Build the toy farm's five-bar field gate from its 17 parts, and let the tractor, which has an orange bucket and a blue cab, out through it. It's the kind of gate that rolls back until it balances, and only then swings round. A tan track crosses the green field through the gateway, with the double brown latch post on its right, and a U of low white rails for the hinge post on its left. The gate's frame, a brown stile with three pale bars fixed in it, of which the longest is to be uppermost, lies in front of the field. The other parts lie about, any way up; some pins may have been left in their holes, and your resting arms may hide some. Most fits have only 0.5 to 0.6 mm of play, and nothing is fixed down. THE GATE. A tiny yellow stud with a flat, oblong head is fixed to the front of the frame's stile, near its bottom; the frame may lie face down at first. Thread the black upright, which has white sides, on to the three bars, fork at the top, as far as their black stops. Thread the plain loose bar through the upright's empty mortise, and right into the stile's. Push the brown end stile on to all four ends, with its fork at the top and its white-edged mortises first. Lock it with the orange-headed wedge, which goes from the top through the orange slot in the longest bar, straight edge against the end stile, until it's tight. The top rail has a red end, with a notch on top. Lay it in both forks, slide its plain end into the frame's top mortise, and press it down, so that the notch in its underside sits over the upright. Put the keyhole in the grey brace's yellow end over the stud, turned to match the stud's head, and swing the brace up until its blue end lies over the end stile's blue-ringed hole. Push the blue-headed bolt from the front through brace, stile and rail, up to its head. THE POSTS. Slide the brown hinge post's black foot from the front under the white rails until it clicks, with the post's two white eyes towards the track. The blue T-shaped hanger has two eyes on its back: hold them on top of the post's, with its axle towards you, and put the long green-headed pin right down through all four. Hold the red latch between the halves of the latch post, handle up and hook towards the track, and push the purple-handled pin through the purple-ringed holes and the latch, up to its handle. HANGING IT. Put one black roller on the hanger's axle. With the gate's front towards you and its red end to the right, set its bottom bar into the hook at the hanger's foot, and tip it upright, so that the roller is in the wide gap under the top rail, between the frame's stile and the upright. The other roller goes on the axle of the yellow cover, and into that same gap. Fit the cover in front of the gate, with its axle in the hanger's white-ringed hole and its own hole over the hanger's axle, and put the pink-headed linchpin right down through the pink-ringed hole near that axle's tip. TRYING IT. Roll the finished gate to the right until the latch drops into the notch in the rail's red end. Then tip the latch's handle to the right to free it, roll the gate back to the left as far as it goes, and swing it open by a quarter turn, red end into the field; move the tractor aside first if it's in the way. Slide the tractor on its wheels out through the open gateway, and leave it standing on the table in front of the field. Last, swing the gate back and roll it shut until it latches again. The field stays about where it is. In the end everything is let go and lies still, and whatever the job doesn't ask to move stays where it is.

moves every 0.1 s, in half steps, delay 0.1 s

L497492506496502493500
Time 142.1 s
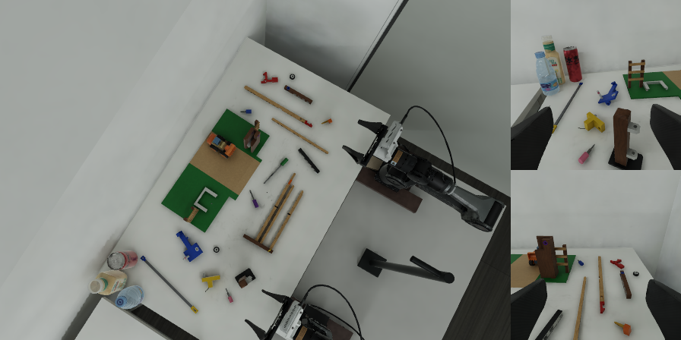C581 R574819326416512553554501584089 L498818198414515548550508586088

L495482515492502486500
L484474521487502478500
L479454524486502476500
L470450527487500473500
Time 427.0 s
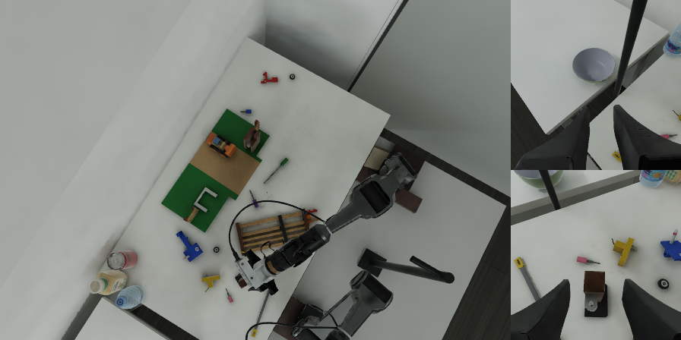C581 R494830214440571462446499584046 L493800154427565476468499595020

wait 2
R496512493
R493522488501502502500
R494520490
R491524489
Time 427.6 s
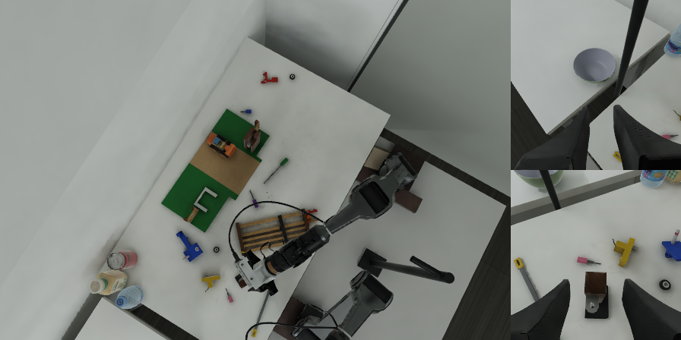C581 R493831213440571462446499584046 L493800154428565476468500595020

R488520491
R486520492
R487514494
R487510494
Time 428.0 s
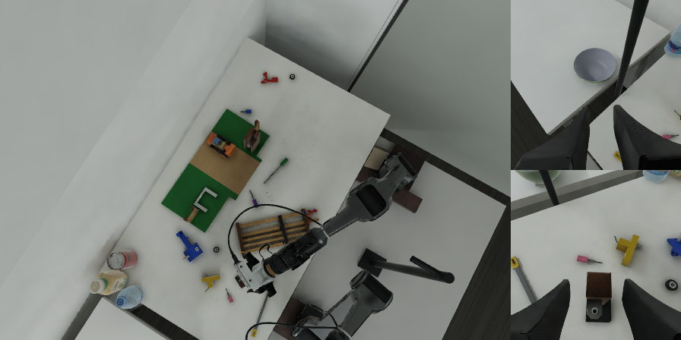C581 R493835212440571463446498584046 L493800154428565476468500595020

R485508495
R485510495
R486508496
R490504499
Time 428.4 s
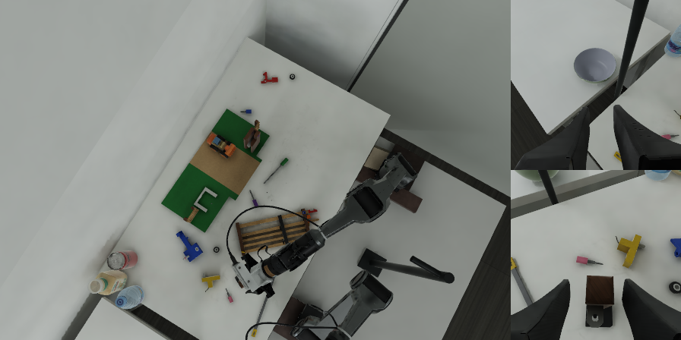C581 R491838211441571463446499584046 L493800154428565475468500595020

R493498500
R493494500
R493496500
R493496500501502502460
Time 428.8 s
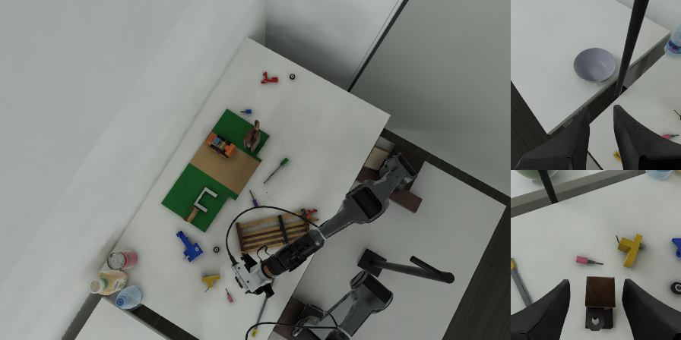C581 R491838210440571463446498584046 L493800154428565476468500595020

R494496501501502502460
R497498502501500502470
R499500503502500499480
R500500500502500499480
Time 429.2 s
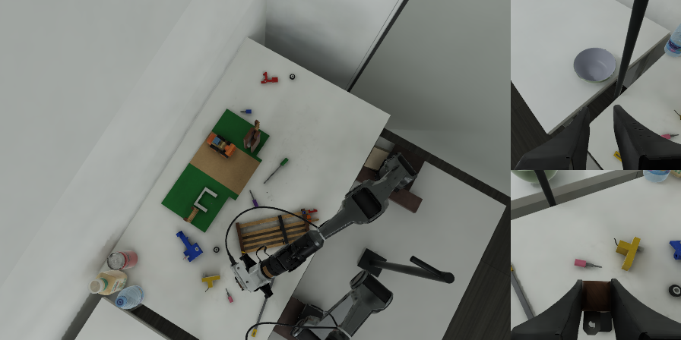C581 R490838210439571463446498584022 L493800154428565476468500595020

R502500499502500499480
hold
hold
hold
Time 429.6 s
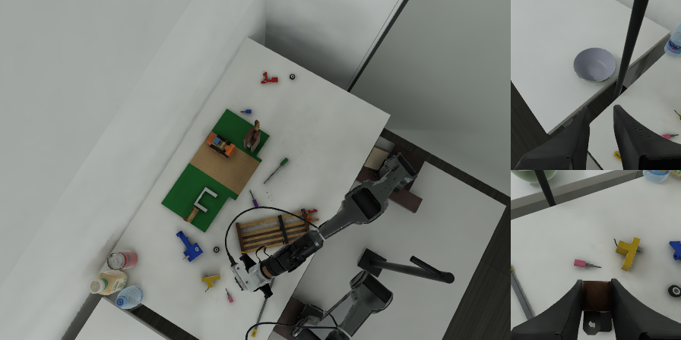C581 R490838210439571464446498584022 L493800154428565476468500595020

hold
R504482502
R505464504
R503442528505498497490
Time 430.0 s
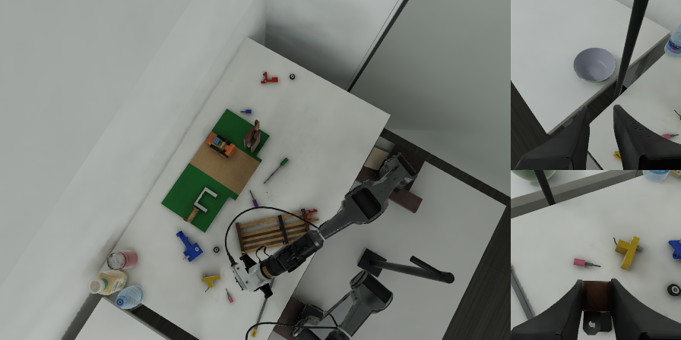C581 R490838211440572464447497584022 L493800154428565476468500595020

R499420549507496496490
R501426569506494494490
R499446589508494493490
R501468592507494491490
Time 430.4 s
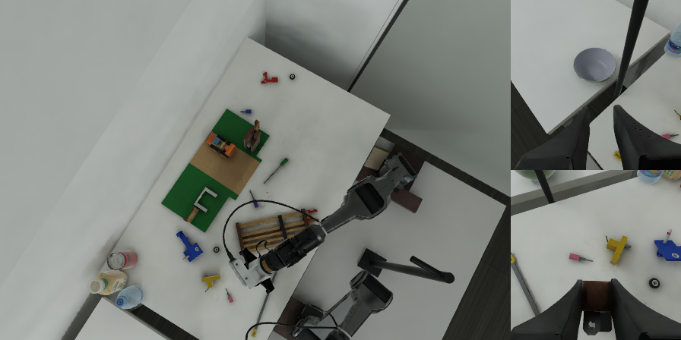C581 R491828217443575466444495583022 L493800154428565476468500595020

R513488592507492489490
R521500590506490487490
R525502585506488487490
R528504583505488488490
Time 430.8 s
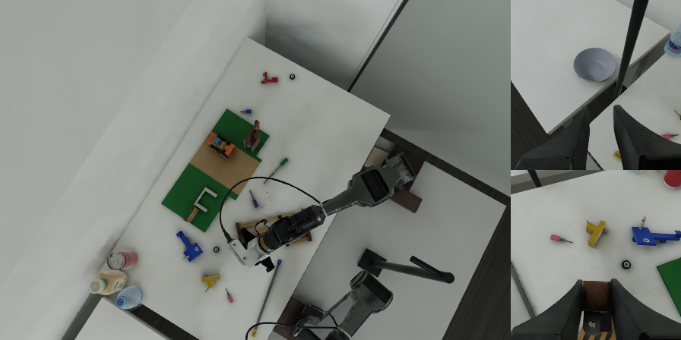C581 R492825233448579467440493580022 L493800154428565476468500595020

R533506583502488487490
R536510581499488487490
R542512580497488488490
R547516577496488489490
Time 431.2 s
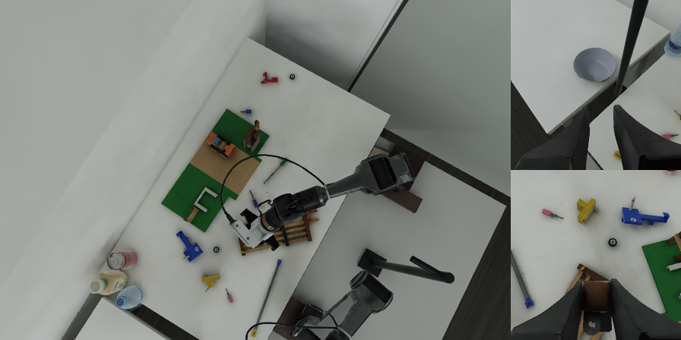C581 R496824247453582467434493575022 L493800154428565476468500595020

R552518572493486488490
R556518567491486489490
R561520564489486490490
R563520560488488491490
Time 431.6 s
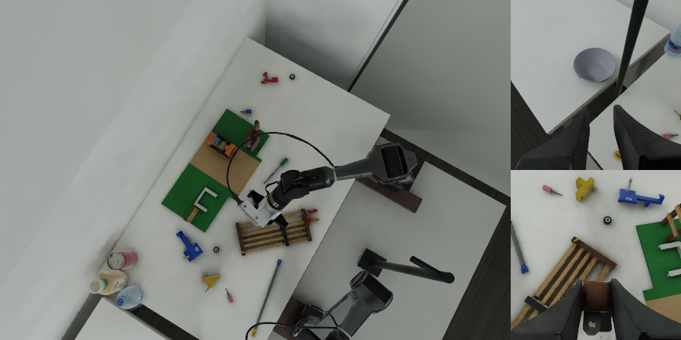C581 R503824261457582463429494570022 L493800154428565476468500595020

R567522555484488493490
R572524551482488492490
R569524543482490492490
R570526536479490496490
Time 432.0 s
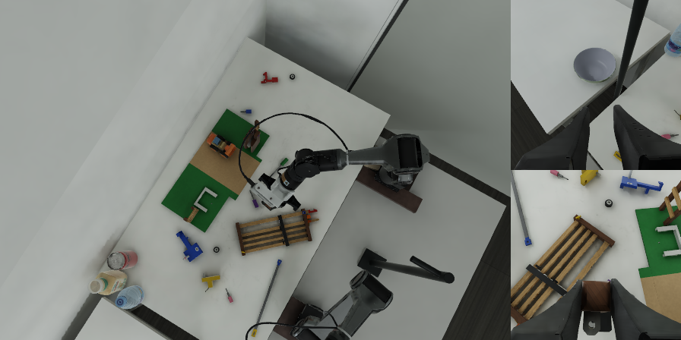C581 R510824271457581459426494567022 L493800154428565476468500595020

R571526530477492497490
R565528520477492497490
R555526511477494497490
R545528506477496497490
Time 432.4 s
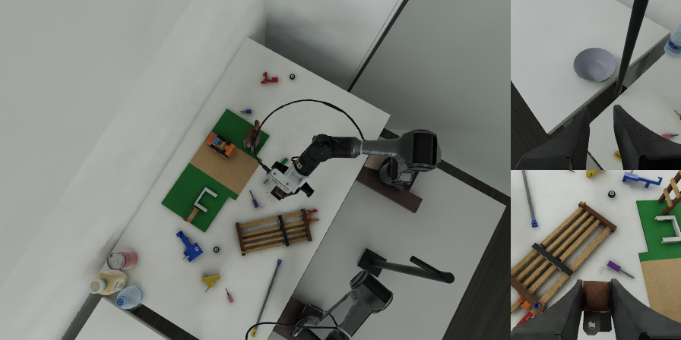C581 R520825281455577455424493564022 L493800154428565476468500595020

R540528504478500499490
R533538497479500496490
R525546492480500493490
R517540485481500491490
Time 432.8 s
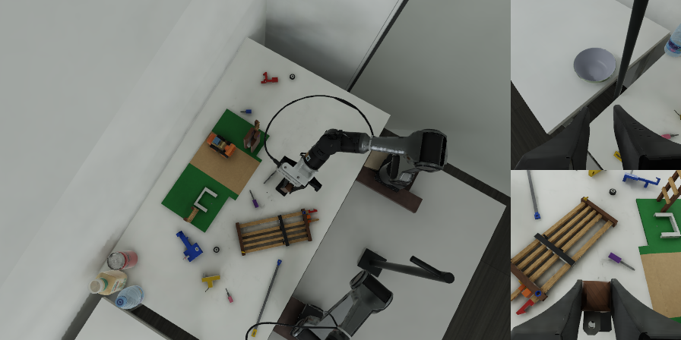C581 R525827285451573453423489563022 L493800154428565476468500595020

R512540481480500489490
R510540478478500487490
R510540478478500487490
R510542478479500484490
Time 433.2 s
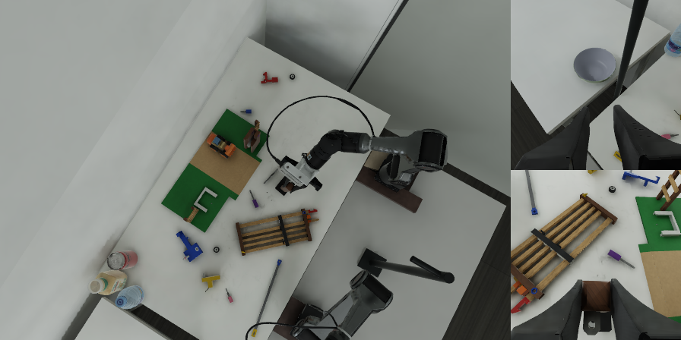C581 R526830286449572453424487563022 L493800154428565476468500595020

R512542477479500484490
R512540477478500483490
R513540474478500483490
R513542474479500484490
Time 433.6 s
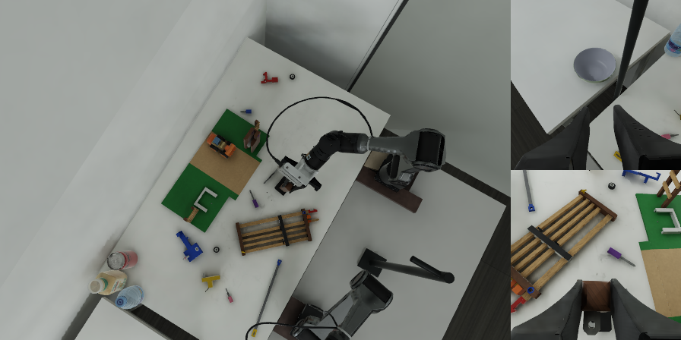C581 R526833286448572453424486563022 L493800154428565476468500595020

R514540473479498484490
R514534473479498484490
R515528470476498484490
R516526472476498484490
